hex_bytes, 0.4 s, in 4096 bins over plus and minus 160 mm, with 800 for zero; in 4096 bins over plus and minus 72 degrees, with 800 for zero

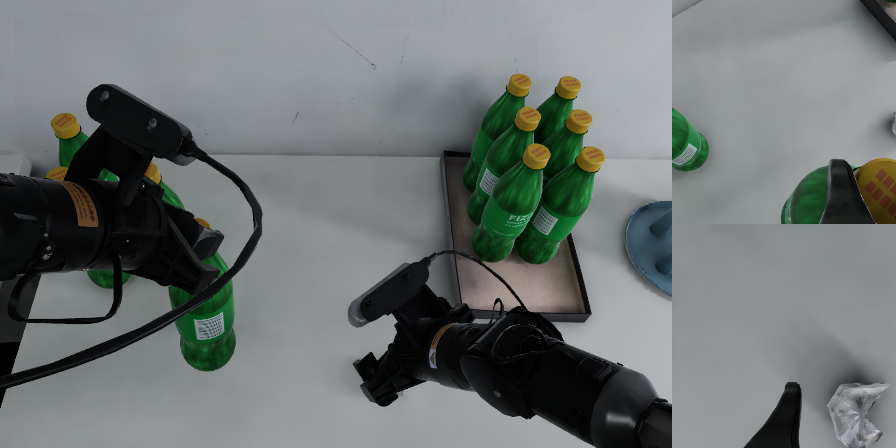R 91 611 246, -31 87 38, 77 -1 64, 76. L -100 402 259, 40 78 48, 80 -4 -60, 28. Camera 721, 4 83 56, 100 -5 0

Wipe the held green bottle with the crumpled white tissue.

77E8038328047C380543684B8067B27FF828803FFF
